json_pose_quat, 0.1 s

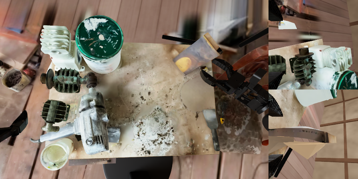R 520 -220 155, 69 62 -37, 63 -77 -10, 82. L 330 535 255, 65 -14 -75, -21 -98 0, 105. Camera 288 199 859, 17 -12 -98, -1 -99 12
{"right": {"position": [0.520, -0.220, 0.155], "rotation": [0.229, -0.788, -0.252, -0.513], "gripper": 0.082}, "left": {"position": [0.330, 0.535, 0.255], "rotation": [0.039, 0.929, -0.099, 0.355], "gripper": 0.105}}

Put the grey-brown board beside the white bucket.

{"right": {"position": [0.520, -0.227, 0.152], "rotation": [0.223, -0.792, -0.250, -0.510]}}
